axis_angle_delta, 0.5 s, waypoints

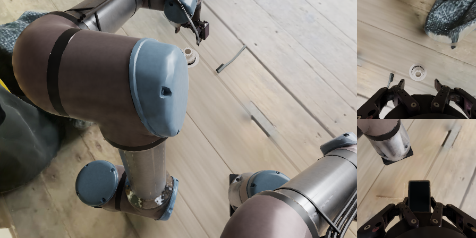R 14 -477 74, 3 9 -100, 92 -40 -1, 69. L 540 9 134, -1 0 -100, 51 86 0, 87. Camera -43 -3 859, 34 4 -94, 6 -100 -2

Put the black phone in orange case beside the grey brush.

right position: 20.3 -4.9 2.0; rotation: 0.13 -0.99 -0.09 0.2; gripper: 2.9
left position: 0.0 0.0 -0.1; rotation: 0.01 -0.82 0.57 0.2; gripper: 8.8
